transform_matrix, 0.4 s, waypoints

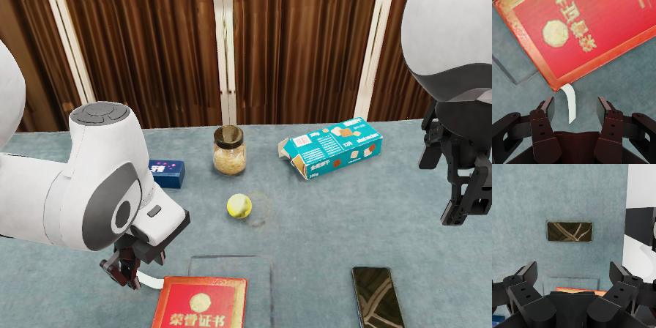R 337 -256 321, 2 2 -100, -100 5 -2, 85. L 415 149 72, 0 0 -100, -80 61 0, 50. Camera -17 -11 702, 74 -2 -68, -5 -100 -1
right matrix: -0.051 -0.998 0.020 0.337 -0.998 0.052 0.025 -0.256 -0.026 -0.018 -1.000 0.321; gripper: 0.085
left matrix: -0.606 -0.795 0.000 0.415 -0.795 0.606 0.004 0.149 -0.003 0.003 -1.000 0.072; gripper: 0.050

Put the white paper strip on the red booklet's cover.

left matrix: -0.620 -0.784 -0.007 0.432 -0.784 0.620 -0.002 0.173 0.006 0.004 -1.000 0.053
